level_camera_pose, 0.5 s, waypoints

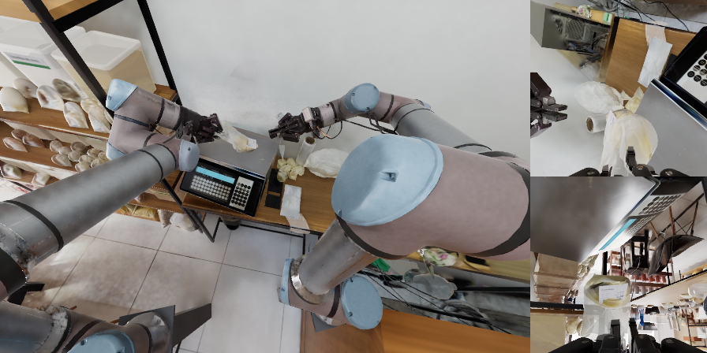R 71 478 487, -91 38 -16, 17 0 -99, 10. L -100 486 470, 75 62 24, -60 78 -14, 3. Camera 884, 8 84 53, 100 -9 0
R518619372409538484517500401010 L475621367575562524440578486003

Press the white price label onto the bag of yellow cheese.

R527618371407535486515500401010 L476620369570569519430571498000
